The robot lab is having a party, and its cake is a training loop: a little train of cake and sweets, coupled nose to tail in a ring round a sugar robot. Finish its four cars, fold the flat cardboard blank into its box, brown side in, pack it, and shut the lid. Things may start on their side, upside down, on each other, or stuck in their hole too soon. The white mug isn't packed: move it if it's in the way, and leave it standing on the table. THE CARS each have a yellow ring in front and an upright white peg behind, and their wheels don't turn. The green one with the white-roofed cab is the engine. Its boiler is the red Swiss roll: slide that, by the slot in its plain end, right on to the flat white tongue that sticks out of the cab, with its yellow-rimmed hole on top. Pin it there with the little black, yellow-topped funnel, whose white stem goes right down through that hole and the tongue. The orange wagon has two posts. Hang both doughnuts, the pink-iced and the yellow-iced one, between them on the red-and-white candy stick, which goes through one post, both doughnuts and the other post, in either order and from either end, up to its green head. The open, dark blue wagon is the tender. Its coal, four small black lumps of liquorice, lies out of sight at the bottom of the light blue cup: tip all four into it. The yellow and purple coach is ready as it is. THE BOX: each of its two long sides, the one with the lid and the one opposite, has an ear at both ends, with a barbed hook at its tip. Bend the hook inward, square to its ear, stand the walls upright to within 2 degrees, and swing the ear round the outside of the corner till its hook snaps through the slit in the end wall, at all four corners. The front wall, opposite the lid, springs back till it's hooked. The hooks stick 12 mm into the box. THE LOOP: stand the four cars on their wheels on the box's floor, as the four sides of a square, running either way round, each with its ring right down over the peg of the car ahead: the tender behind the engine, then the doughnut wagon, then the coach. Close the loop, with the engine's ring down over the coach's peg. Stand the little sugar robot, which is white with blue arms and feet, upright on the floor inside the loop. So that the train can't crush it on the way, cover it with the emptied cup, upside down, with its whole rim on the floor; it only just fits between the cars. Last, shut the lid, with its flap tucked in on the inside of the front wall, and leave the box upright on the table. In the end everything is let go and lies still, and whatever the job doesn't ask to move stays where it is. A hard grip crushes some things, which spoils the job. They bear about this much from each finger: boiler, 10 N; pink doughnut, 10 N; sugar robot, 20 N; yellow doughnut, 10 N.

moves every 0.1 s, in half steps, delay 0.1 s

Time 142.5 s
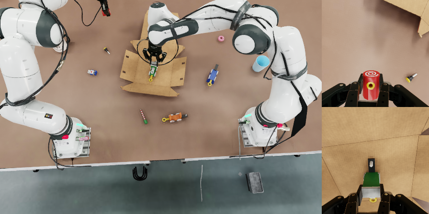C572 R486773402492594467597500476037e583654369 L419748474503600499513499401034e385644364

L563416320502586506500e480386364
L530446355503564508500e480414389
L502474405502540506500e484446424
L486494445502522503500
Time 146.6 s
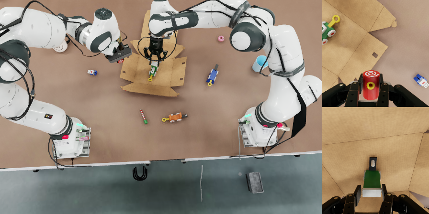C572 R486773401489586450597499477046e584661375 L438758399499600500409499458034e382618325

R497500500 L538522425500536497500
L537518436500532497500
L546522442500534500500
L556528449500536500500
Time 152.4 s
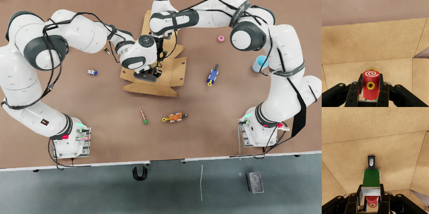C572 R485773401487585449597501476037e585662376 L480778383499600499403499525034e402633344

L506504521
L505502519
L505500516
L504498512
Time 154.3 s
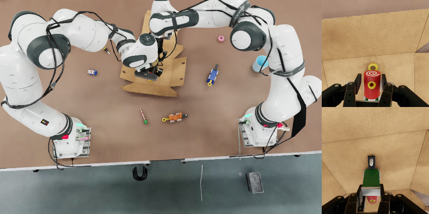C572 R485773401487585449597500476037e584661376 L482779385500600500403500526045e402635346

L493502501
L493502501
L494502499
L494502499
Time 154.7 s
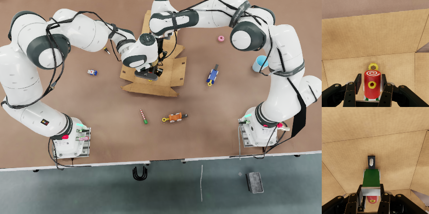C572 R485773401487585449597500476038e584661376 L482779386500600500403500526045e402635346

L496502498
L496502498
L495500491518500497500
L493500485534500491500
L493496475546498487500
L492488461550498486500
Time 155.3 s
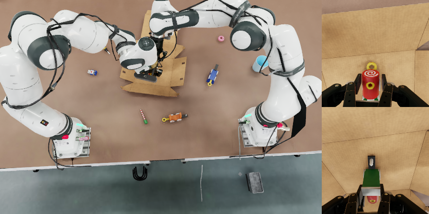C572 R485773401487585449597500476038e585661376 L481780386501600510404499527045e403634344

L493478458552498485500
L497472460552498482500
L500472470536498485500
L500476474532498485500
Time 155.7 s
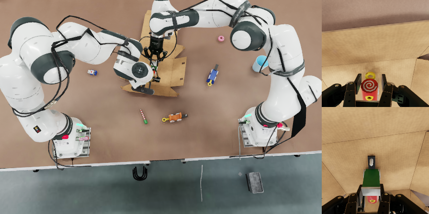C572 R486773401487585449597500476038e585661376 L480781382507593536404497526045e409631333

L500480480532500485500
L495484484531498488500
L494484482533498490500
L497482480534498489500
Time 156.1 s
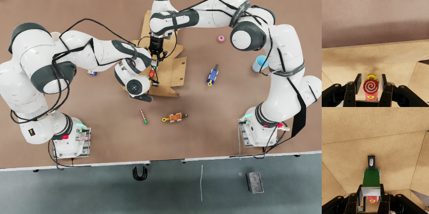C572 R486773401487585449597500476038e585661376 L479780379512585551403498526045e411630326

L496482478534498489500
L495482481524500492500
L498484484514500495500
L498486491505500496500
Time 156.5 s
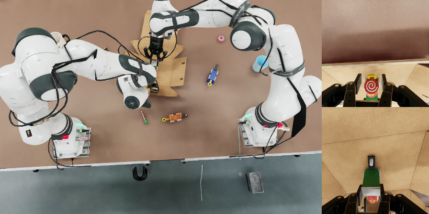C572 R486773401487585449597500476038e585661376 L479779377515576564403498526045e413630321

L498486497
L498486497
L495486496
L495488496
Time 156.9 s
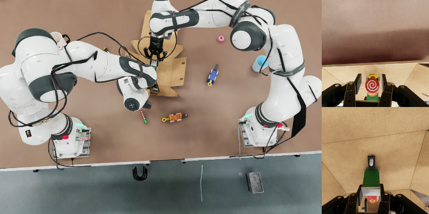C572 R486773401487585449597500476038e585661376 L479779377516575564403498526045e413630321

L495492496
L496496495
hold
L502502496
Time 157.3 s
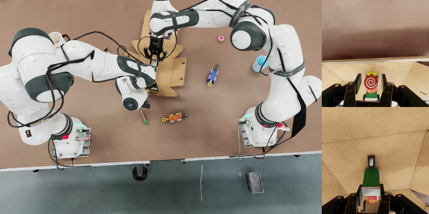C572 R486773401487585449597500476038e585661376 L479777377516575565403499525045e412629320

L503504498
L503504500
L501504502
L501504502
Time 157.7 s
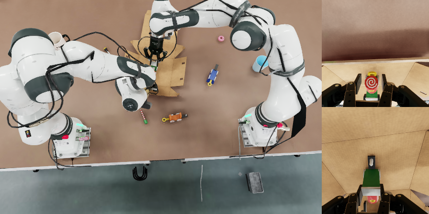C572 R486773401487585449597500476038e585661376 L479777376517574565403499525045e412628320

L501504502
L501504502
L501504502
L501504502
L502504503500500500460
L504506505500500500460
L504506505500500500460
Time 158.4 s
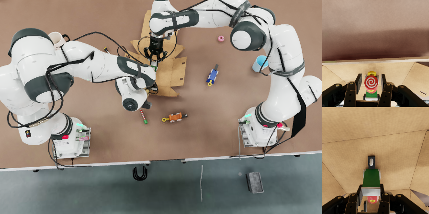C572 R485773401487585449597500476038e585661376 L479777376517574565403499525044e412628320

L504506505500500500474
L505506504500500500491
L505506504
L508504514
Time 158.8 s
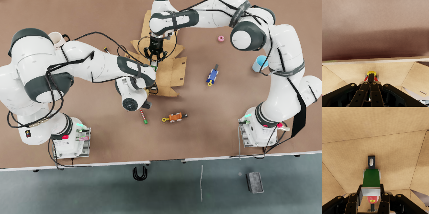C572 R485773401487585449597500476038e585661376 L478777377517574565403499526001e412628320

L511504524
L514502535
L513504540
L510504530
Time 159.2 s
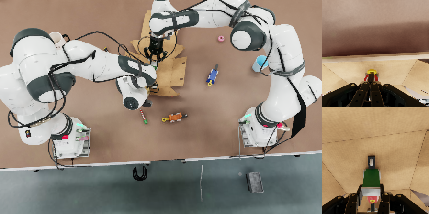C572 R485773401487585449597500476038e585661376 L479777380517573566403499525001e413629320

L508506527
L508506524
L510504523
L508504517
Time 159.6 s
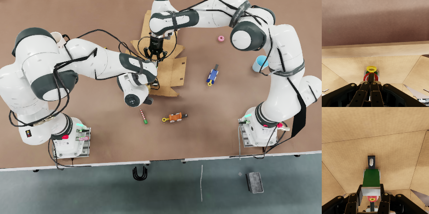C572 R485773401487585449597500476038e585661376 L480777383516573566403500524001e414630322

L508504517
L508504517
L508502519
L509502521
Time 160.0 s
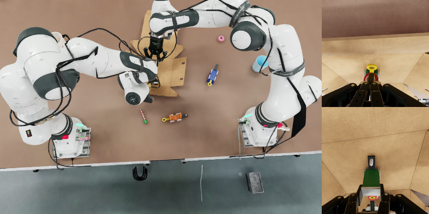C572 R485773401487585449597500476038e585661376 L481777386517573566403500524001e414631323

L505502516
L506504511
L503502508
L505502506
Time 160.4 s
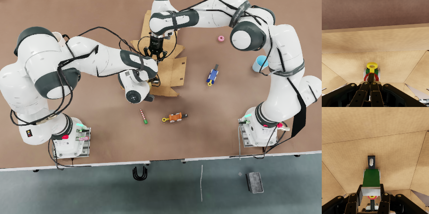C572 R485773401487585449597501476038e585662376 L481777387516573566403500524001e415631324

L505502506
L505502506
L503502508
L503500508
L502500506
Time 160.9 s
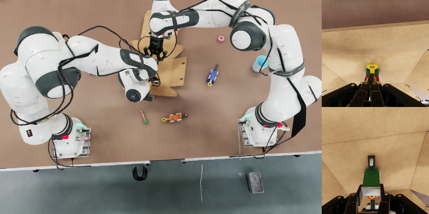C572 R485773401487585449597501476038e585662376 L482777387517574565403500525001e415631324

L502500503
R499500496
R499500496
R499500496
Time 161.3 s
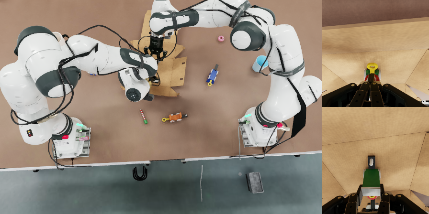C572 R485773402487585449597501475038e585662376 L482778388517575564403499526001e414632325

R499500496
R499500496 L500496503
R499500496 L500496503
R499500496 L500496503
R499500496 L500496503
R499500496499498498514 L496478485501498502540
R499500496499498498510 L490460467501498502540
R498500497500500500510 L475444448497496500538
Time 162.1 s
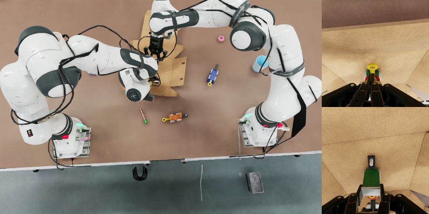C572 R486773401488585449597500476040e584662376 L482778387517575564403499526009e414631324

R497500502501502502506 L457428432493494498524
R501502514 L442430421490494497511
R505502519 L412440432479488496500
R505502519 L391456448469482493500
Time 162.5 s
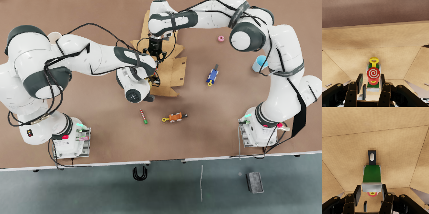C572 R485772399489585448598500478047e584662376 L482772384516575564403500524040e410628322

R503502518 L398472460468482495500
R501502512509502498500 L394480481463480491500
R501502504515502496500 L397486494460478491500
R502502499516502495500 L414490491464482490500
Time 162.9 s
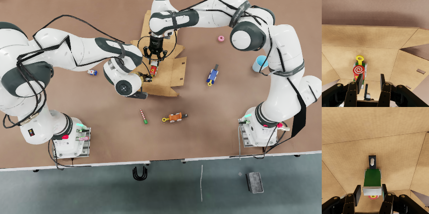C572 R485773402487585450597501476047e584662376 L469767382513583555401505514040e398622321

R506502495521500491500 L416490499464480490500
R514500495524500489500 L418490503462478487500
R516494495524498489500 L429490497466482489500
R519490495524498489500 L426490506466482486500
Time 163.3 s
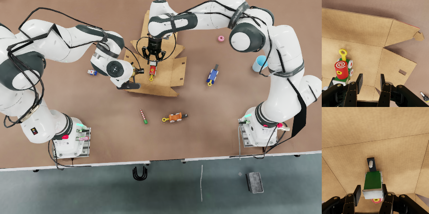C572 R483774403487589456597501474047e583661374 L458767388510591541400510502040e392620324

R523490497527500489500 L425488510466480486500
R523490497525500490500 L434488506469482486500
R525492496525500490500 L433488511469482486500
R525490496525500490500 L431488518468480485500
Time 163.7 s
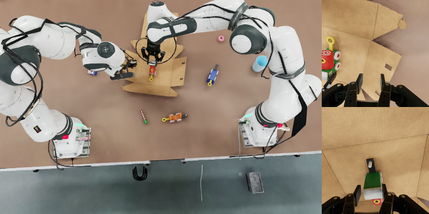C572 R483774403489593465596501474047e582657371 L448767395510596527401513491040e388620325

R526492498524500489500 L435486517469480486500
R526490498524500489500 L425488530466478486500
R524490499526500488500 L422488540465476487500
R524490499524500489500 L435486543467480487500
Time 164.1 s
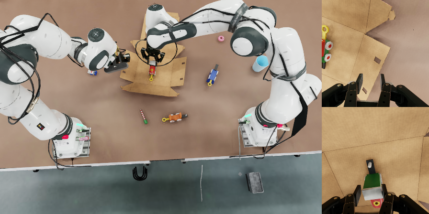C572 R483774403492596474596501473047e581654367 L439767400513598514403515479040e386619326

R523490497519498492500 L442486550469478489500
R523490497514498495500 L449492552469478489500
R524490499509498495500 L455502550471480489500
R526490500506500495500 L453510557470480490500
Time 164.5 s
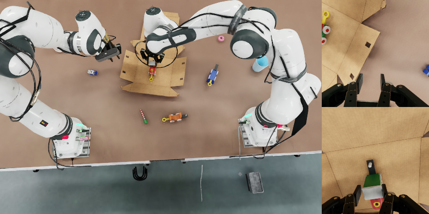C572 R483774403494598480596501473047e580653365 L428765408517599499407516467040e383620330

R524490499506500495500 L451516564468478492500
R520490497506500495500 L454516561470478490500
R514492495 L456518567470478490500
R506494495 L454518568469478489500
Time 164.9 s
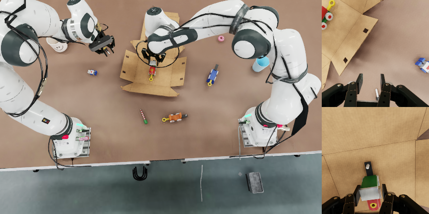C572 R485773404495598482596500473047e581651364 L419765417521597486411513456040e382623338

R502500496 L460516566469480489500e487550588
L458518570469480489500e481558593
R498506501 L461518573469478489500
R497504502 L464518571470478490500
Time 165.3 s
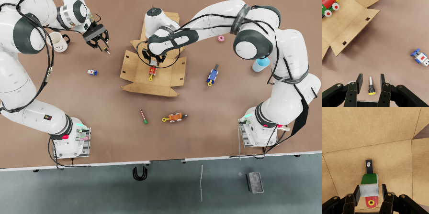C572 R486772403496599483596499473047e581649363 L410766427527593474416509446040e380630350

R497504502 L482516552478482494500
R497504502 L494516545481484495500
R497504502 L503516536484486495500
R497504502 L503512533484486495500
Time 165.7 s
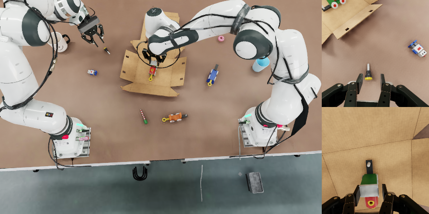C572 R486773403496599483596499473047e581649363 L403768434531589466420506440040e377637360

R496504501 L500510533486486495500e481542540
R496504501 L500510530486486495500e479538534
R496504501 L503508523489488496500
R496504501 L499508518489490499500
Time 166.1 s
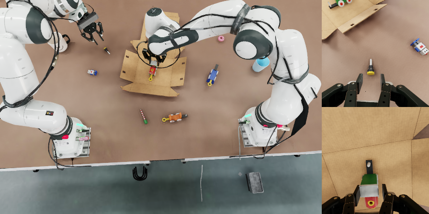C572 R486773403496599483596499473047e581649363 L402770439535586462423504437040e375643365

R496502501 L501506514490492500500
R496502501 L504506515490494500500
R494500502 L505506514491494502500
R494500502 L506506511493494501500
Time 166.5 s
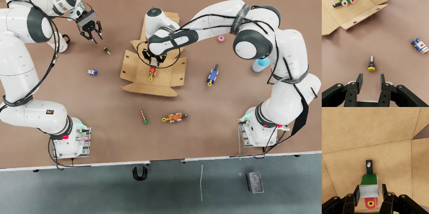C572 R486773403496599483596499473047e581649363 L400771442538583460425502434040e373647369

R494498502 L506504505494494502500
R496498501 L508502501496496501500
L510500497
L512500496
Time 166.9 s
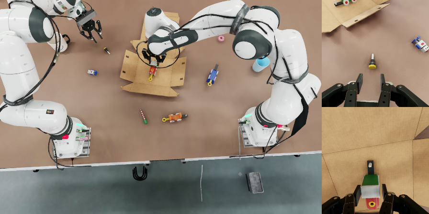C572 R486773403496599483596499473047e581650363 L399771444538583459425502434040e372649370

L512500496
L510500497
L508500497
L504502499
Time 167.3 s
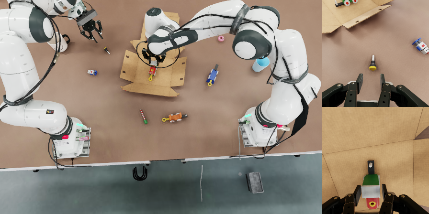C572 R486773403496599483596499473047e581650363 L400771443538582458426501433040e373649370

hold
hold
hold
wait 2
R502502499501514507460 L511524489
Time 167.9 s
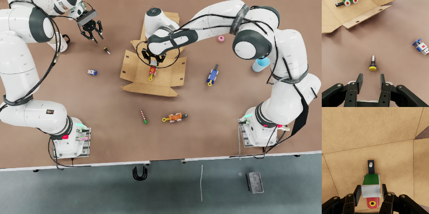C572 R485773403496598483596499473047e581650363 L400771443538582458426500433040e373649371

R500504497501528512460 L522550476
R500504497503528513460 L522552476
R505504491502534516462 L524556472
R506504488503542520462 L522552473
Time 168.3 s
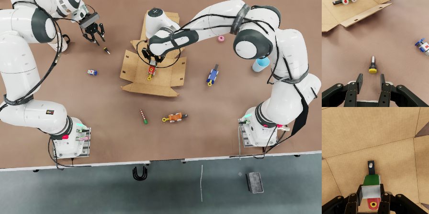C572 R484773404492599486594502465038e581649363 L403776441538582457426499433040e374651372

R507506487503550523462 L519542475
R512508483504554525490 L516532478e490494497
R517510482503554523490 L509520483e486490495
R519512482503556523490 L503508488
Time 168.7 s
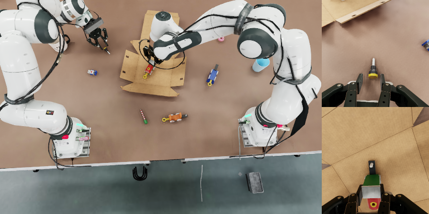C572 R482773405481598491585512448038e583646361 L405783438538582457426499433040e375653373

R521514481504556522490 L493502491
R521516481503556520490 L488500491
R522518480503556520490 L489500493
R524518482505556519490 L491500492
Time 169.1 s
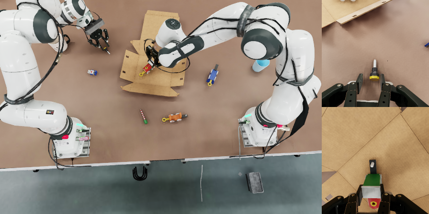C572 R481773404466594501563524426038e584642358 L407784438539582457426500432040e374653373

R528520484503556518490 L493498491
R531522484503556518490 L491496489
R533524484502554516490 L494492492
R533526484502554516490 L495490494e485488494
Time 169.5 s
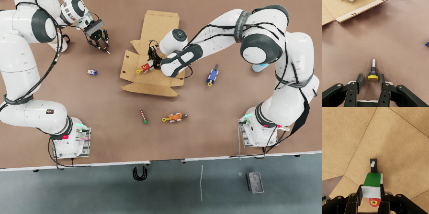C572 R480772404457589513539532413038e582642354 L406785437539582458427500432040e373652373

R535526486504556515490 L498492497e485492497
R532528485504556515490 L499496498
R530530487504556515490
R529532488504556515490 L498504501
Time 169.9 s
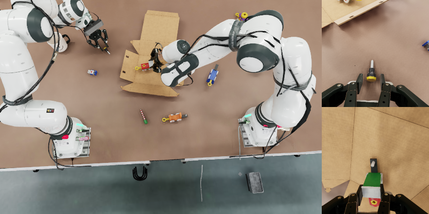C572 R480772403453584527512536407038e577642348 L406783437539582459426501433040e371651372

R529532492504556515490 L502504503
R529534495504556515490 L502504503
R529536498504556515490 L502504503
R529538498504556515490 L501504504
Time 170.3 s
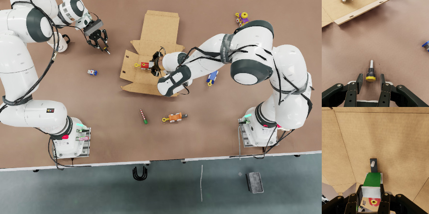C572 R480772402453579539487538408038e572645340 L406783436539582458426501433040e371651372

R526542495502556516490 L500504503
R524546492502558516490 L500504503
R523548490501558517490e440578390 L500504503
R520552487499558516490e440590374 L500504503e487504503
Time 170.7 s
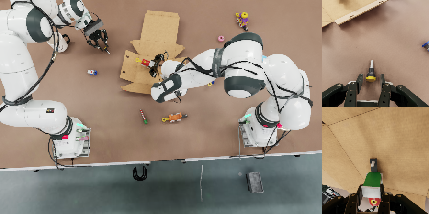C572 R481771403457572554461538416038e566650331 L406783436538582458426500433040e371651372

R518554484501556517490 L500504503e487504503
R512558480499554518490 L502502503
R511560481498552517490e454606454 L500502503
R514564489498552517490e458608479
